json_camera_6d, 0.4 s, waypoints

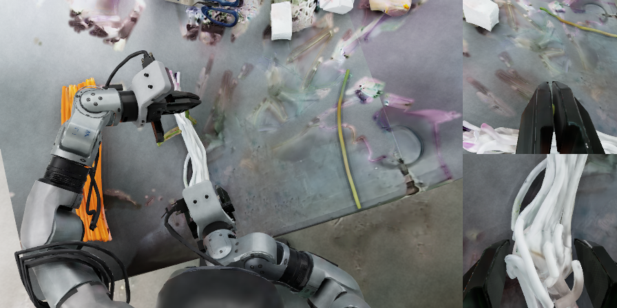R -51 78 838, -25 -50 83, 92 -38 5, 51. L -63 -90 767, 87 -13 48, 31 90 -31, 3. Camera 853, 0 -16 -99
{"right": {"position": [-0.051, 0.078, 0.838], "rotation": [-0.287, -0.779, -0.557, 0.924, -0.378, 0.053], "gripper": 0.051}, "left": {"position": [-0.063, -0.090, 0.767], "rotation": [0.390, -0.419, -0.820, 0.305, 0.899, -0.315], "gripper": 0.003}}

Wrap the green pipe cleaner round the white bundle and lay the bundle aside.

{"right": {"position": [-0.049, 0.081, 0.842], "rotation": [-0.300, -0.785, -0.542, 0.922, -0.385, 0.048], "gripper": 0.011}, "left": {"position": [-0.100, -0.070, 0.798], "rotation": [0.465, -0.443, -0.766, 0.367, 0.884, -0.289], "gripper": 0.000}}
